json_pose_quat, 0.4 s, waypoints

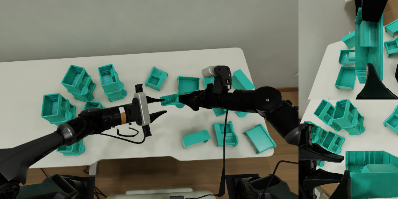R 271 -105 315, 38 69 -61, 42 -72 -55, 79. L 247 -10 288, 30 -90 -32, -89 -15 -42, 31. Camera 25 8 852, 40 3 -91, -1 -100 -4
{"right": {"position": [0.271, -0.105, 0.315], "rotation": [0.350, -0.889, -0.129, -0.264], "gripper": 0.079}, "left": {"position": [0.247, -0.010, 0.288], "rotation": [0.222, 0.533, -0.612, 0.540], "gripper": 0.031}}

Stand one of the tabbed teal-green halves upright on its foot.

{"right": {"gripper": 0.039}, "left": {"position": [0.259, -0.040, 0.277], "rotation": [0.216, 0.542, -0.611, 0.536], "gripper": 0.020}}
